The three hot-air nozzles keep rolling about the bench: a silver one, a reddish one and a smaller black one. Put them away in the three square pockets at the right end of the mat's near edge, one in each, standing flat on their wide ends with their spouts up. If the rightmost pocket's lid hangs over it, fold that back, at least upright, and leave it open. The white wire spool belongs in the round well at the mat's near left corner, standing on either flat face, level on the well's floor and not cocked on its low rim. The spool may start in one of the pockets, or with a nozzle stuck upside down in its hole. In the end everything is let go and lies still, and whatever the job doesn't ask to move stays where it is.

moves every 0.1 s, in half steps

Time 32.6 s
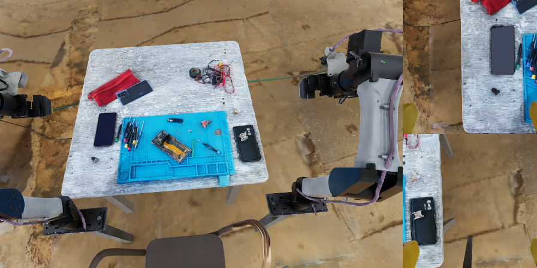C561 R591647368497588547600500505094 L369649352496589545600500508094

L506510498496496499494
L509522495491492499494
L514540491482482497489
L516552491476474497492
L515566489469466495489
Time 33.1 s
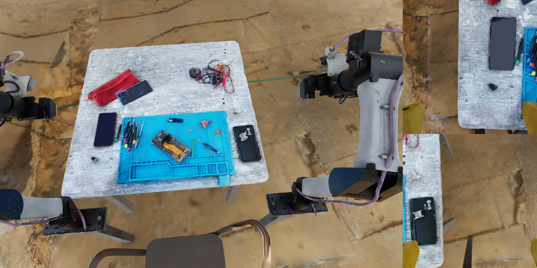C561 R591647368497588547600500505094 L372654352495592538599500512080

L514578485464460492493
L513584479459454489489
L513584475459452489492
L515580474459452488489
L517580474460454485493
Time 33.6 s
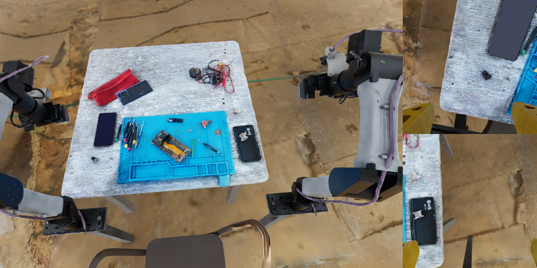C561 R591647368497588547600500505094 L375670351496599515594499535063

L519580473459454483489
L523580472461454481493
L526580475462454478492
L528578477463456476495
L530578480465456473500
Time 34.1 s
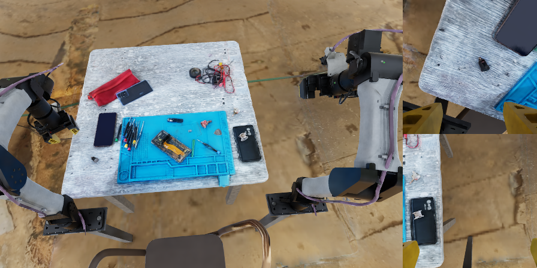C561 R591647368497588547600500505094 L379687348505599491582501557051

L532576480467456473500
L530576480468454470500
L528568481470456471500
L523548485478464475500
L523538487481472479500
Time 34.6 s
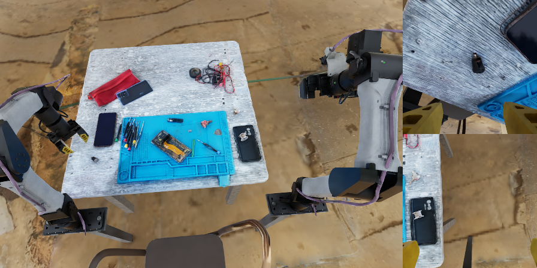C561 R591647368497588547600500505094 L383701346523595479568500573050

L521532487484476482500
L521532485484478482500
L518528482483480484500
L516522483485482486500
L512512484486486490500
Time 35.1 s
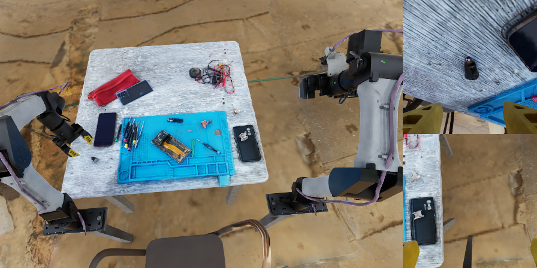C561 R591647368497588547600500505094 L385707346531592478561498579050

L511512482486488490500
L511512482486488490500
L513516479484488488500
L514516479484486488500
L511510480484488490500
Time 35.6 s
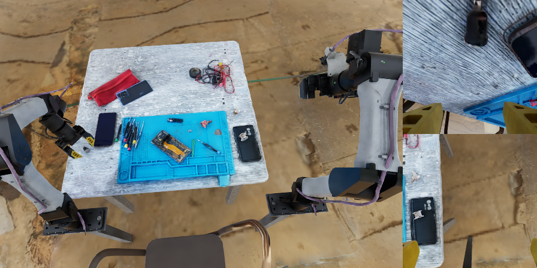C561 R591647368497588547600500505094 L386710346535591478558497581050

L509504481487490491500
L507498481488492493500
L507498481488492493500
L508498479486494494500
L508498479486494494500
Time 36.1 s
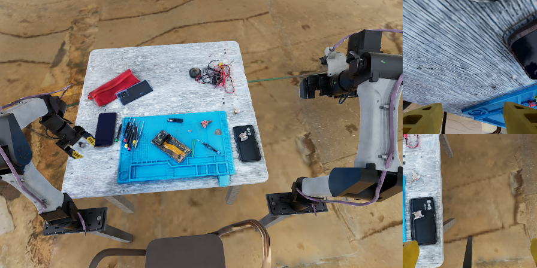C561 R591647368497588547600500505094 L386711346537590478557497582050

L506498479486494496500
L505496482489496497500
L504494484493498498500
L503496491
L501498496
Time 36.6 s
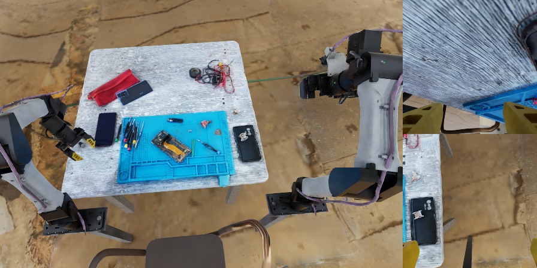C561 R591647368497588547600500505094 L387710344539588474555500584050

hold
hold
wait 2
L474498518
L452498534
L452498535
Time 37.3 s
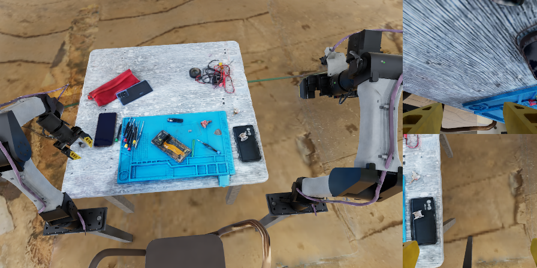C561 R591647368497588547600500505094 L383710346540588475552501585050

L452498535
L460496525501508502500
L458496526501508502500
L459498523501508502500
L467498516501508502500
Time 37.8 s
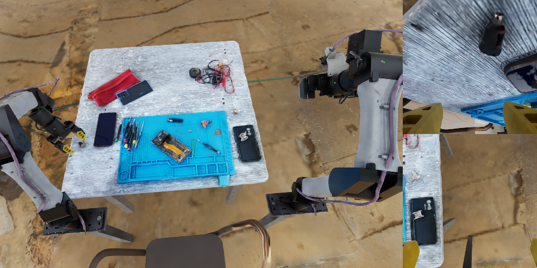C561 R591647368497588547600500505094 L376710352541588475552500585050

L473498515501508502500
L476498511501508504500
L478498511501508504500
L478498511501506504500
L479500513501506502500
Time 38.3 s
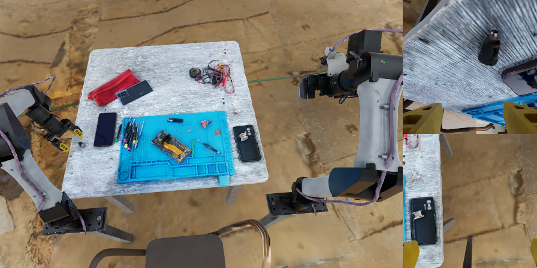C561 R591647368497588547600500505094 L373710354541588475553500585050

L477500513501506502500
L482500510499506502500
L487500506501506504500
L490500503501506504500
L492500502501506504500
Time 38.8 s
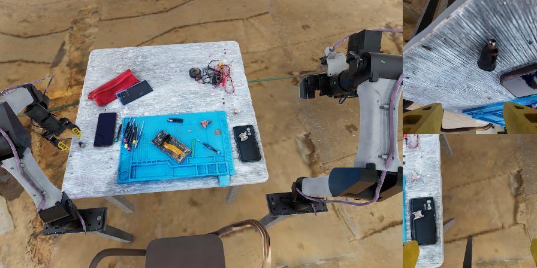C561 R591647368497588547600500505094 L371710355541588475552500585050

L492500502501506504500
L492500502501506504500
L493500504501506502500
L495500504
hold
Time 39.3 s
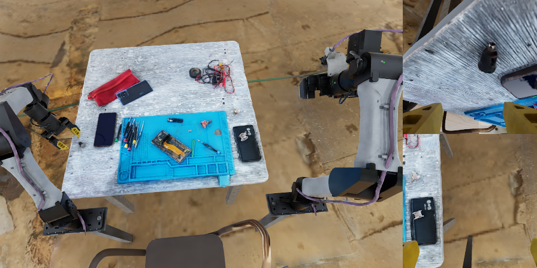C561 R591647368497588547600500505094 L370710356539588474555500584050

hold
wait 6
L501506504
L502510506
L502516508500502500500
L503518510
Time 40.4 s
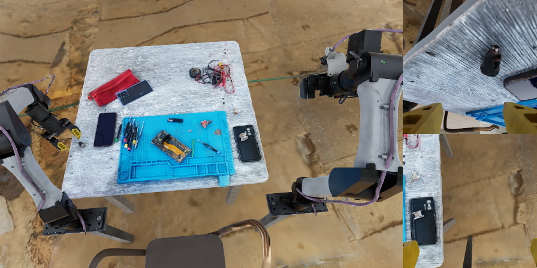C561 R591647368497588547600500505094 L370711355540587472555502583050

L502518514502504501500
L501518518502504501500
L500518521505506503500
L501514518505506503500
L501514518507506502500
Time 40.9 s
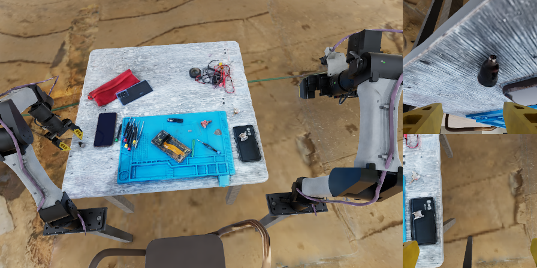C561 R591647368497588547600500505094 L370714356540587470557503582050

L500516521507506502500
L501518523507506502500
L501520523507506502500
L499518525507506504500
L498516528509504503500
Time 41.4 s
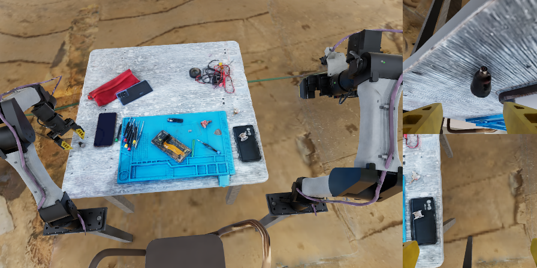C561 R591647368497588547600500505094 L370716358539587470559502581050

L497512524509504503500
L499514517507504504500
L500518513507504502500
L500520513505502503500
L501524510
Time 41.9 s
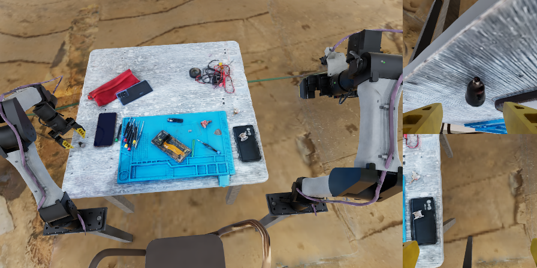C561 R591647368497588547600500505094 L370718360538588471559501581050

L502526508
L502524508
L505524503
L505526496
L506524494
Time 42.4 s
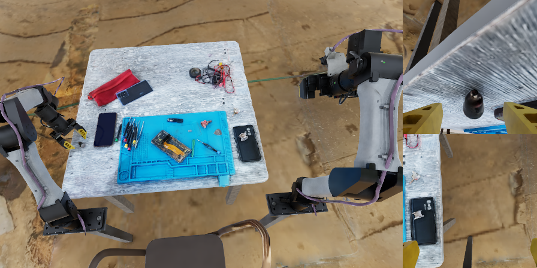C561 R591647368497588547600500505094 L370721360538588472559500580050

L504520499
L502514501
L502512501
L504512501
L504512501500502500495
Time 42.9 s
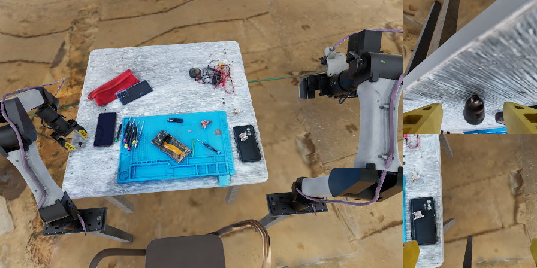C561 R591647368497588547600500505094 L370722360538588472560500580049

L504510501500502500495
L502506499500500500490
L500502500500500500490
L500500500500500500490
L500498500500500500490
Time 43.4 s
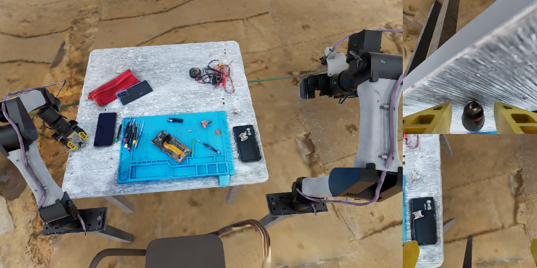C561 R591647368497588547600500505094 L371723360538588471560500580033

L500498500500500500490
L500498500500500500490
L500498500500500500490
L500498500500500500490
L500498500500500500490
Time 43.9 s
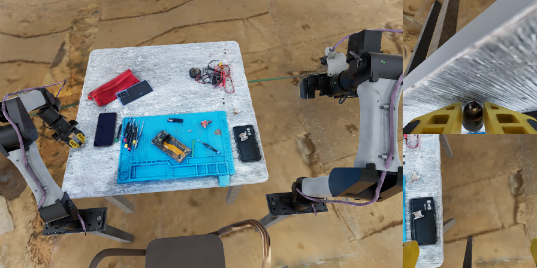C561 R591647368497588547600500505094 L371723360538588471560500580017

L500498500500500500492
L500498500500500500492
L500498500500500500495
L500498500500500500505
hold
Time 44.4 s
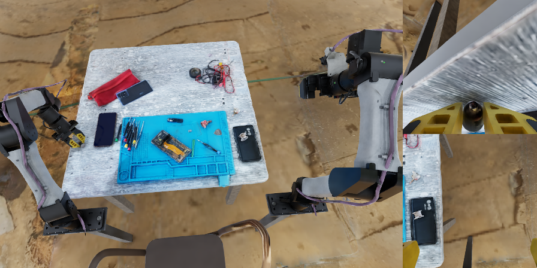C561 R591647368497588547600500505094 L371723360538588471560500580016

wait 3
L501490498
L502480493498500501500
L502468493
L502456493
L520444496504502505500
L538434501511506509500
L561432496517508516500
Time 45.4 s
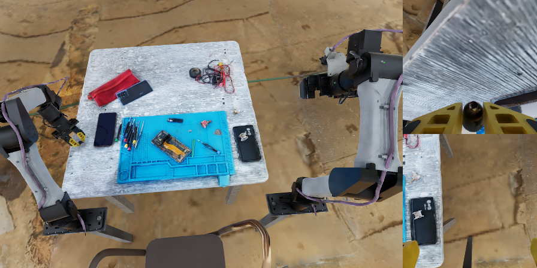C561 R591647368497588547600500505094 L374717359535589471563501578016

L574440484518510519500
L566456484517506520500
L562468491522506523500
L561476496527506525500
L555480496527506525500
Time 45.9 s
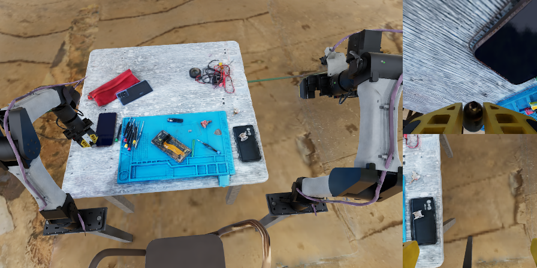C561 R591647368497588547600500505094 L390710353521595475571502570016

L561478500533506526500
L564480505535506525500
L557484503532504524500
L562484506534504523500
L564484505536504522500
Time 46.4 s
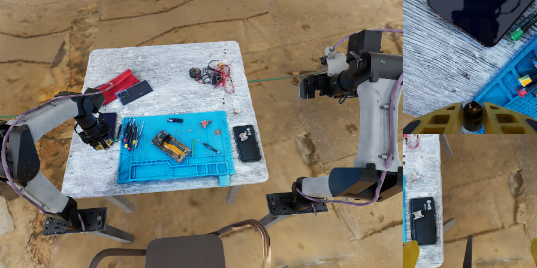C561 R591647368497588547600500505094 L406707350505599488579503561016

L556486506536502521500
L562484506537504520500
L565484507539504519500
L559486509537502518500
L565486507540504515500
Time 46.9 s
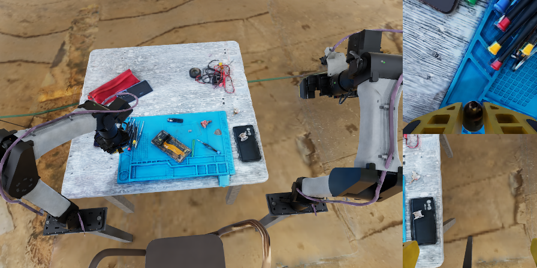C561 R591647368497588547600500505094 L421706346492600505586505552016

L567486507542504514500
L559484509540502513500
L567484509541504512500
L571484512543504512500
L567486515541502511500
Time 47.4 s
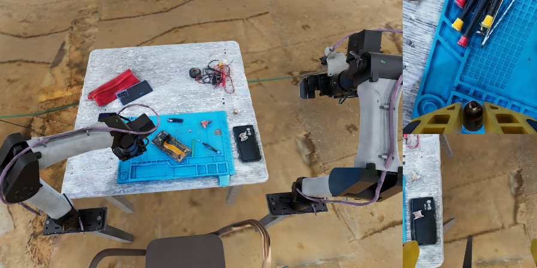C561 R591647368497588547600500505094 L434706341483595524590506543016

L578488516543504510500
L582486517544504507500
L576486516544504506500
L581486513544506506500
L583484512545506505500
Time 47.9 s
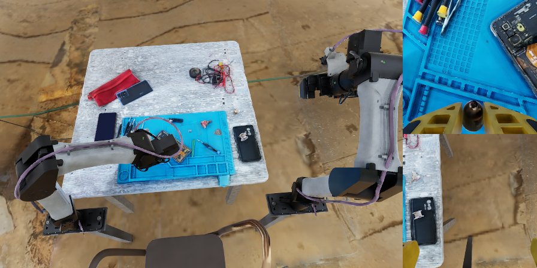C561 R591647368497588547600500505094 L449706339478587544594506534016

L577484514543506504500
L578486510543508504500
L582486508545510503500
L578486510542508502500
L581488505543510504500
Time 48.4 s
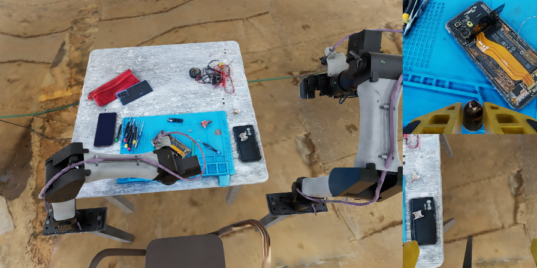C561 R591647368497588547600500505094 L465707336479575562597505526016

L583488504545510503500
L575488506542510502500
L576490502542512502500
L578490501544512501500
L576490502544510499500
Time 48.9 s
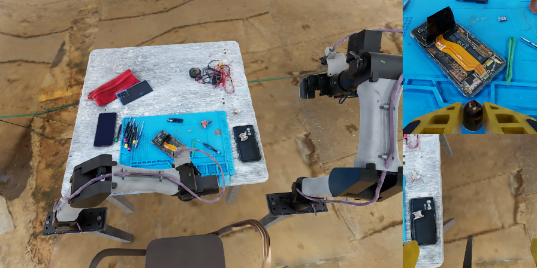C561 R591647368497588547600500505094 L480709333484560578599505516016

L571492501540510500500
L561494500535508500500
L554490505531506499500
L544490506527506498500
L535490504523504499500
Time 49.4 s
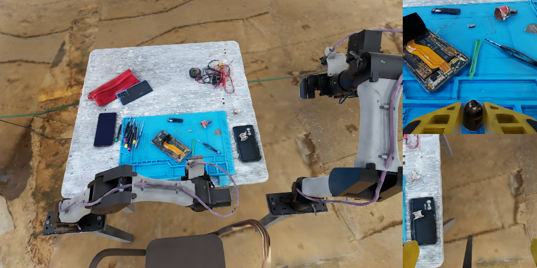C561 R591647368497588547600500505094 L491711332489548587599504511016

L526490504520504498500
L525492505518502499500
L522494504516502499500
L524496503516502497500
L521498502514502498500
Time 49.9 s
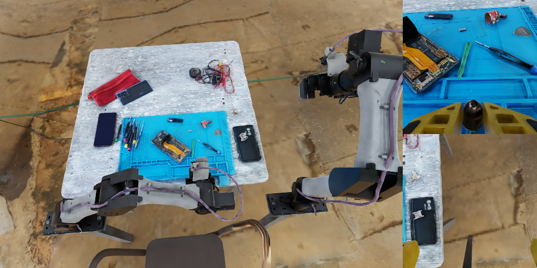C561 R591647368497588547600500505094 L495712331490543590600504509016

L521498502514504498500
L521498502514502498500
L516494504513502496500
L514492506511502496500
L508492506510502497500
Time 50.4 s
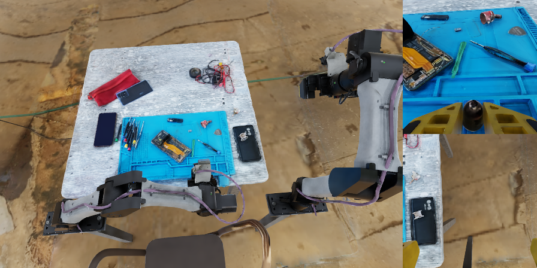C561 R591647368497588547600500505094 L497713331491541591600503508016

L508492506510500497500
L508492506510500497500
L506494505508500498500
L505496503
L504498501
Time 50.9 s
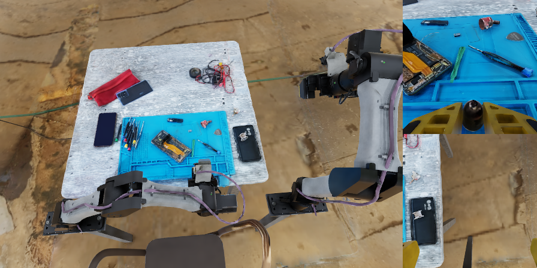C561 R591647368497588547600500505094 L497712332492537592600503508016

L504500501
hold
hold
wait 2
L502506499
L504510501502500499500
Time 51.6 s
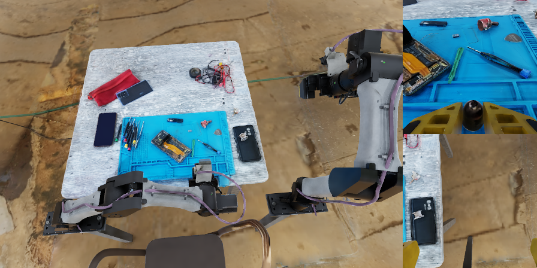C561 R591647368497588547600500505094 L498712332492537593600502508016

L506514500
L504516501
L502516499
L500510500
L500510500
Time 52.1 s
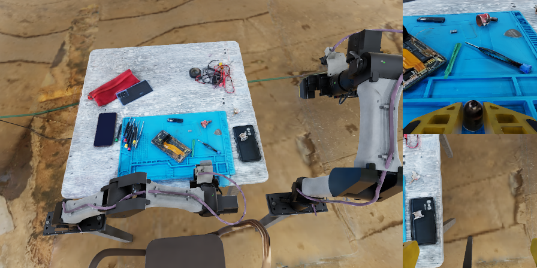C561 R591647368497588547600500505094 L499715332492536593600502508016

L500514500
L498514499
L496518499
L496518499
L496516499
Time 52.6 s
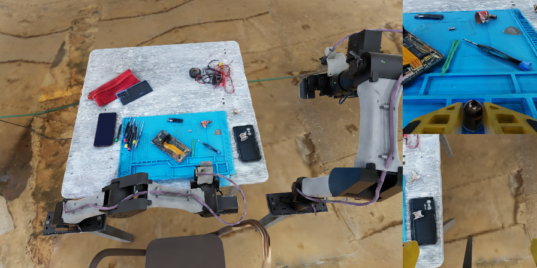C561 R591647368497588547600500505094 L499717332492536593600501508016

L494518500
L491520499
L491516499
L491514499
L489512499
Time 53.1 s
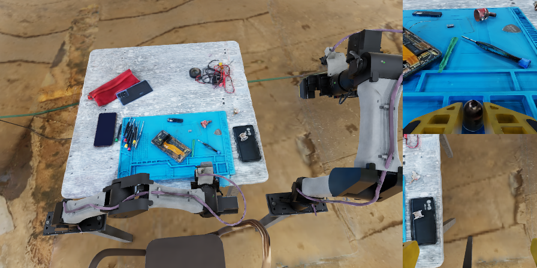C561 R591647368497588547600500505094 L500718332493536593600500508016

L489512499
L489510499
L489510499
L489508499
L494506500
hold
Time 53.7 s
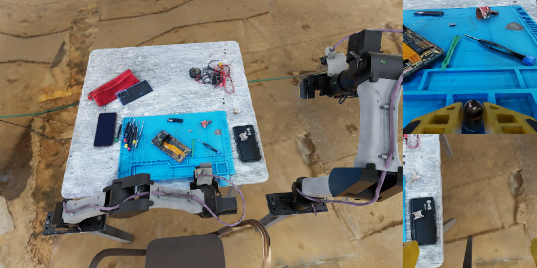C561 R591647368497588547600500505094 L499719332492536593600501508016

hold
hold
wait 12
L498502499499500502520
L498502499499500502520
L501504498498500501513
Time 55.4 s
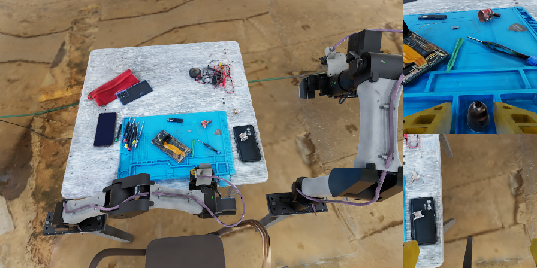C561 R591647368497588547600500505094 L497719332491534594600504508034

L510506497496500495500
L510506499496500495500
L508506500496500495500
L508504500496500495500
L510506497496500495500
L510504497496500495500
L508504500496500495500
L508504500
L508504500
L508504500
L508504500
R475516501496498499490 L506492498
